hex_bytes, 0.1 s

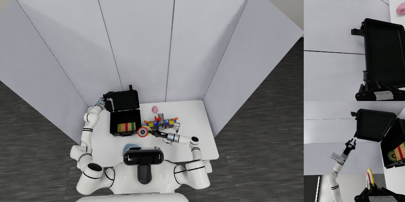R -34 1093 460, -97 0 25, 0 100 1, 3. L -371 1039 748, 10 50 86, 9 86 -51, 24. Camera 1376, -1 83 56, 100 2 0

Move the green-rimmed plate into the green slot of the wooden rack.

800800800800800800FFF8228428107C87F778D9D6
